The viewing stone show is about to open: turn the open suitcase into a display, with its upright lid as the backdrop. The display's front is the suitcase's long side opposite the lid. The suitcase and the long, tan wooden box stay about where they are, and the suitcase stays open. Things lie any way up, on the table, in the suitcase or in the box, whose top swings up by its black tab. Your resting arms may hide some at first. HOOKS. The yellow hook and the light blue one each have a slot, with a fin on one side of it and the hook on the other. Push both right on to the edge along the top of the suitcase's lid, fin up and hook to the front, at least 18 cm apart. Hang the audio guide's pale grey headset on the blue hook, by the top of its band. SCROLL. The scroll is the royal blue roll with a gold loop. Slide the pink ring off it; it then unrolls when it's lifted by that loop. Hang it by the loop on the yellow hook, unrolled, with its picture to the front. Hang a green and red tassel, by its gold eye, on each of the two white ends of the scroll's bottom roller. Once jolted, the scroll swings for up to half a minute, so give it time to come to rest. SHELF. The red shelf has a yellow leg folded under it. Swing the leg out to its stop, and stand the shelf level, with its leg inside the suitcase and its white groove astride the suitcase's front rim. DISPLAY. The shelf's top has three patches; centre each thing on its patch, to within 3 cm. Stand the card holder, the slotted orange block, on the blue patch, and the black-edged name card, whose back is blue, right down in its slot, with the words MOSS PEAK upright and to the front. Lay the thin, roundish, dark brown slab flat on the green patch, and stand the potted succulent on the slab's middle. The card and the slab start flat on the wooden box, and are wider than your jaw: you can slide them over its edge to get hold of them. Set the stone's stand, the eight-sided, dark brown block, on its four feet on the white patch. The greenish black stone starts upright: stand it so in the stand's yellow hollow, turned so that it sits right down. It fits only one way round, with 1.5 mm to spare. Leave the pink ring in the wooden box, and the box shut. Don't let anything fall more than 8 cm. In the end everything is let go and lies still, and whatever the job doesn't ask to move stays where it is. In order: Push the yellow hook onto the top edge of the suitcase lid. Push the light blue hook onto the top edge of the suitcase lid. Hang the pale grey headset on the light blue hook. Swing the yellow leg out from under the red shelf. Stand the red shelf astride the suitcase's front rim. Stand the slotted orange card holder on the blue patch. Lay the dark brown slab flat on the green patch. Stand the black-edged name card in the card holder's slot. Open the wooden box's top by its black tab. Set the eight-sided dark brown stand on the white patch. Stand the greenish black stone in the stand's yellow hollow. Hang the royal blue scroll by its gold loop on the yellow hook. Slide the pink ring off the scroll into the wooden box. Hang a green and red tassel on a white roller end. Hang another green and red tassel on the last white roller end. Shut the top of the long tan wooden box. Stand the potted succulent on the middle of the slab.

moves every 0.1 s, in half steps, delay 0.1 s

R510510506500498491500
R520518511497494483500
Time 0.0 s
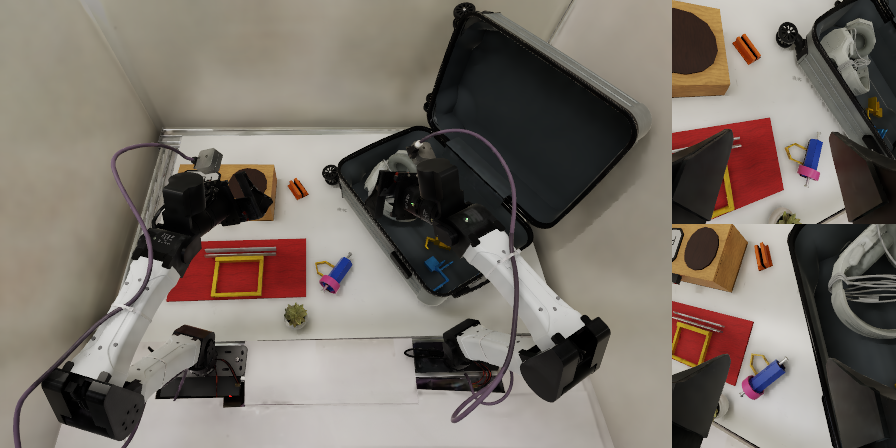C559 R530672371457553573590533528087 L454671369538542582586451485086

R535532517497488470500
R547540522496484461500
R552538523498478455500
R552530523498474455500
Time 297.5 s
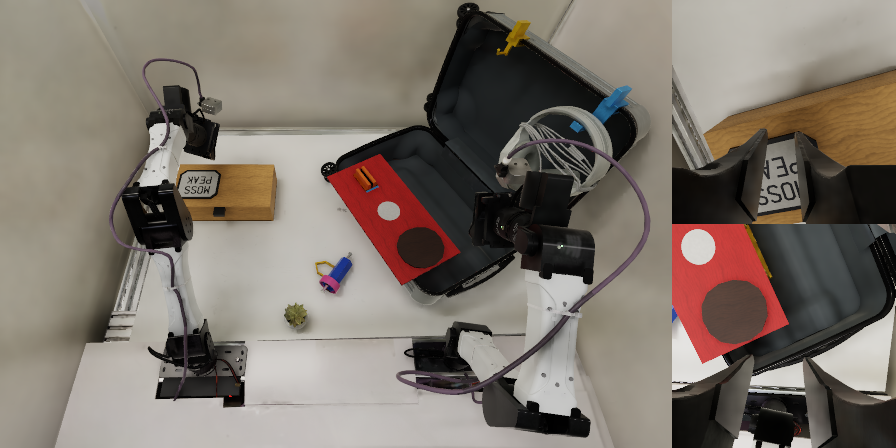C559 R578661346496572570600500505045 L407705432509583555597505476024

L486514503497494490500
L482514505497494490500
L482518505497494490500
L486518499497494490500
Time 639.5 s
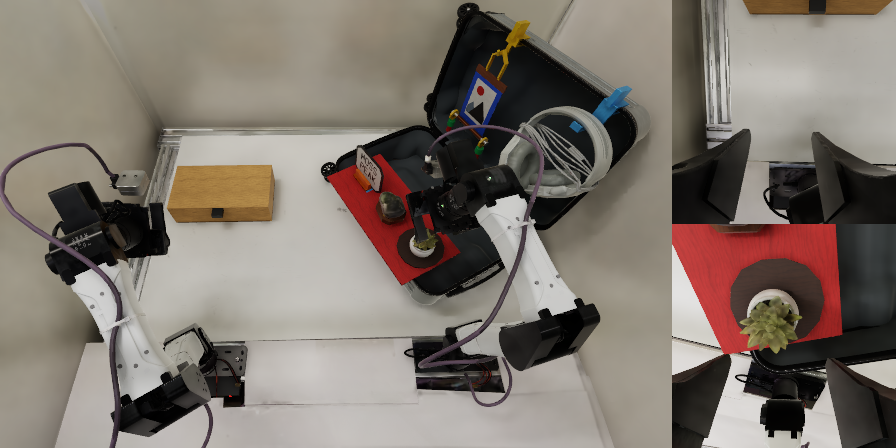C559 R560676353488592538597502525086 L405669341495575566600500506054

R550422479543516515500
R549436481539514508500
R543450487534510504500
R537466493528508500500
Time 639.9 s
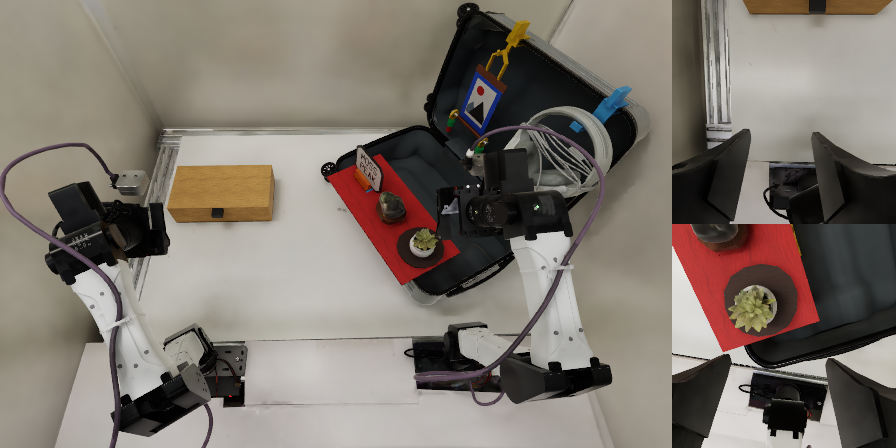C559 R569666348489582556599504513086 L405669341495575566600500506054

R530476497522506499500
R526484501519502496500
R520490503516500496500
R516492505514500497500
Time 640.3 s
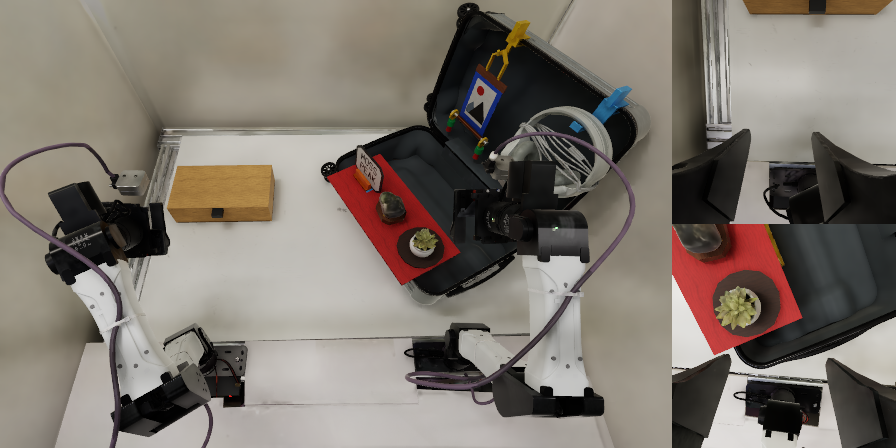C559 R575663346494578563600502507086 L405669341495575566600500506054

R515492506514500497500
R515492506514500497500
R515492506516500496500
R512492505514500497500
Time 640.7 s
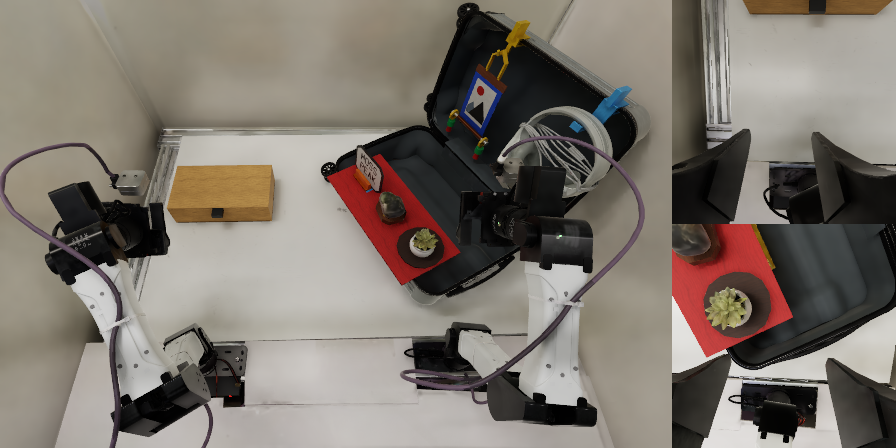C559 R577662345497576565600501504086 L405669341495575566600500506054

R505492509512498498500
R501492511511496499500
R498494513509494500500
R498496513509494500500
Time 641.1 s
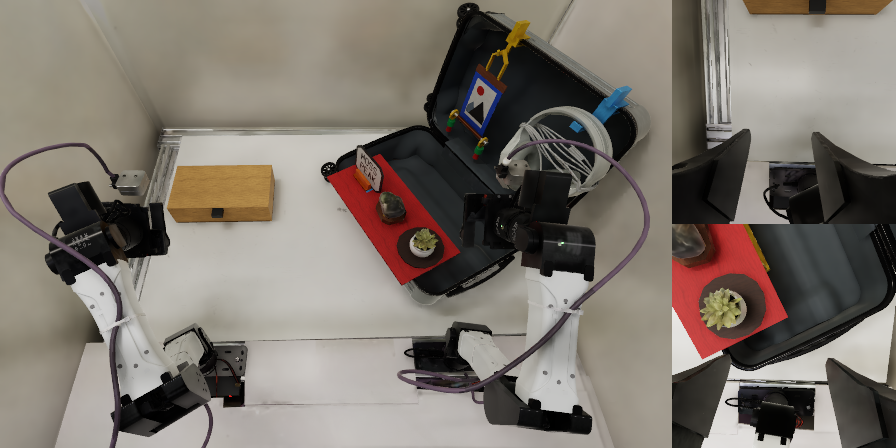C559 R578662345498574567600500503086 L405669341495575566600500506054

R498496513509496500500
R498496513509496500500
R499496510506496499500
R499494507
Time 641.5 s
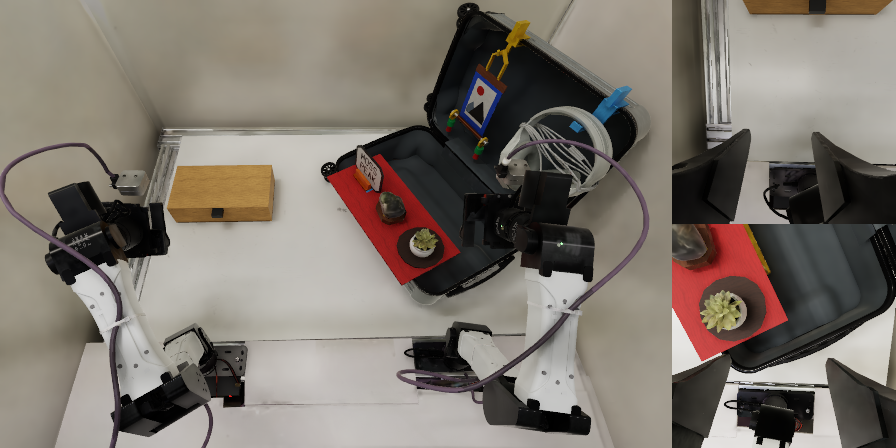C559 R578662346497573568600500505086 L405669341495575566600500506054

R500496504
hold
hold
hold
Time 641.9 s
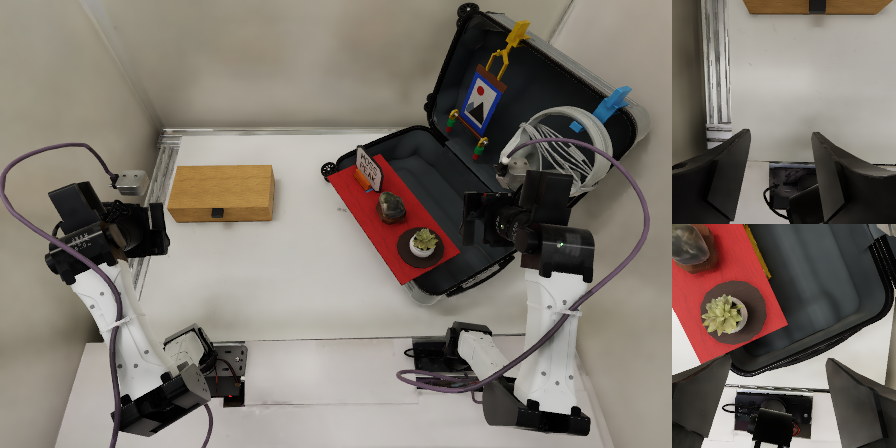C559 R578661346497572569600499506086 L405669341495575566600500506054

hold
hold
hold
hold
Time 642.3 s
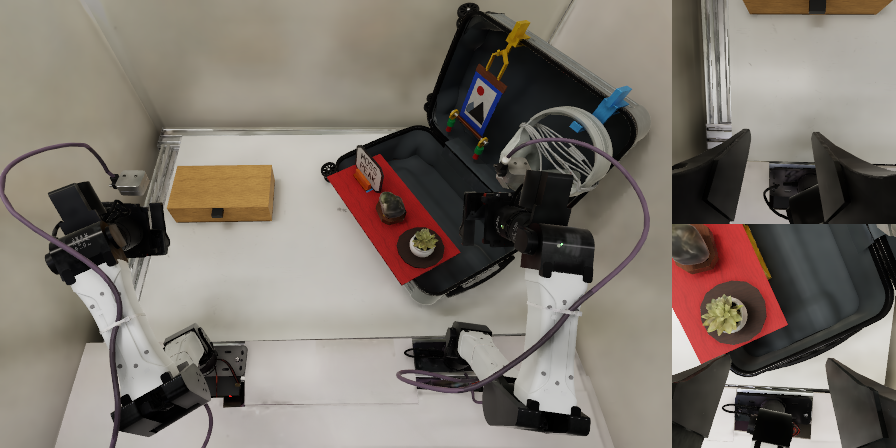C559 R578661346497572569600499506086 L405669341495575566600500506054

hold
hold
hold
hold
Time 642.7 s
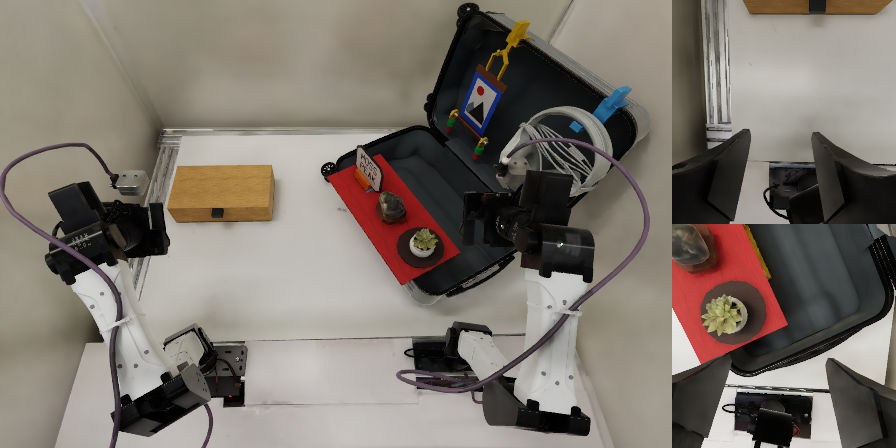C559 R578661346497572569600499506086 L405669341495575566600500506054

hold
hold
hold
hold
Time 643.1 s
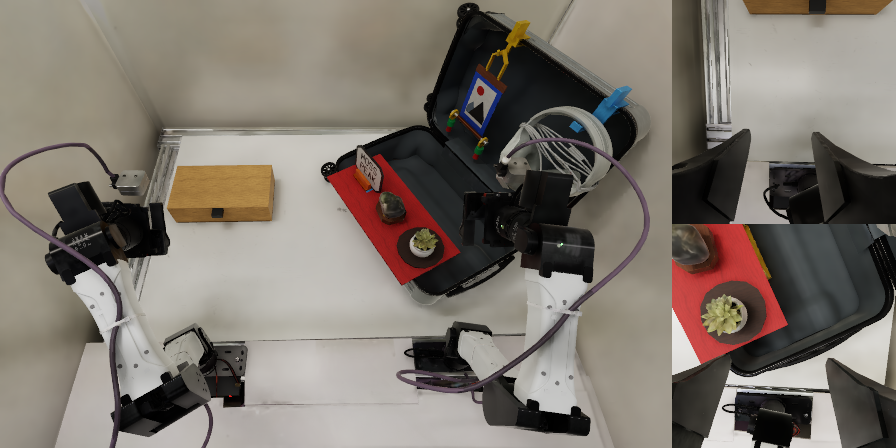C559 R578661346497572569600499506086 L405669341495575566600500506054

done
